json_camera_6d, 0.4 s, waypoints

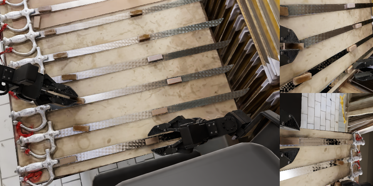R 41 139 758, -75 31 59, -24 -95 20, 40. L -208 17 794, 73 27 63, -10 95 -29, 15. Camera 802, 0 -25 -97
{"right": {"position": [0.041, 0.139, 0.758], "rotation": [-0.623, -0.006, -0.782, -0.237, -0.951, 0.197], "gripper": 0.040}, "left": {"position": [-0.208, 0.017, 0.794], "rotation": [0.677, -0.149, -0.721, -0.104, 0.950, -0.294], "gripper": 0.015}}

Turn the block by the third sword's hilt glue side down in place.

{"right": {"position": [0.049, 0.117, 0.736], "rotation": [-0.480, 0.209, -0.852, -0.305, -0.950, -0.062], "gripper": 0.040}, "left": {"position": [-0.192, 0.011, 0.765], "rotation": [0.584, -0.426, -0.691, 0.017, 0.857, -0.514], "gripper": 0.000}}
